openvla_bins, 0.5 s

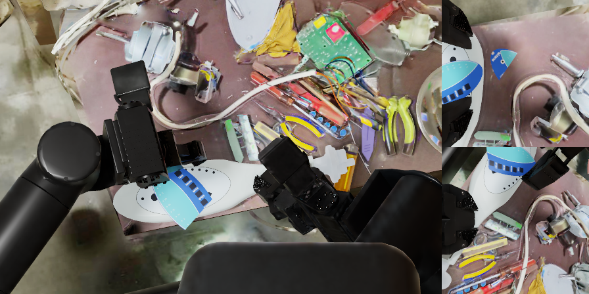R 78 46 1134, -35 -23 91, 73 -67 11, 0. L -96 36 1144, 3 17 99, 97 -26 2, 75. Camera 1183, 0 -16 -99

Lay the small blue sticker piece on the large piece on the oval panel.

128 128 128 128 128 128 0 111 111 148 130 131 163 230
